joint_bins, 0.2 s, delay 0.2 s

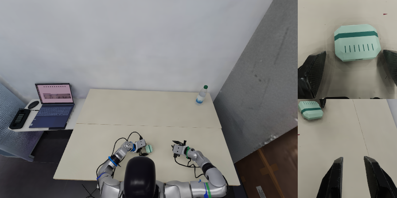R joints -28 -104 53 -14 37 -26 15, 283 -188 127, 60 59 -54, 77 -24 58, 24. L joints -38 31 -35 -1 -14 37 -49, 289 -11 12, 15 -77 -62, -98 -21 2, 70. Camera -78 -17 1008, 65 -1 -76, 1 -100 2

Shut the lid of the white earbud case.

128 128 128 128 128 128 128 70 126 139 138 112 120 142 122 221
